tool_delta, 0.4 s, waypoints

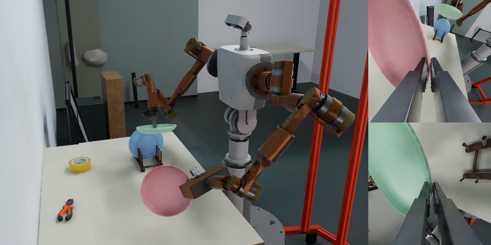R -148 664 1777, 13 71 -69, -11 70 70, 3. L 24 673 1216, -43 42 80, 81 -20 54, 3. Camera 906, 0 34 94, 100 0 0

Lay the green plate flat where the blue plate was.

R484480544500500500497 L499506500494505484497
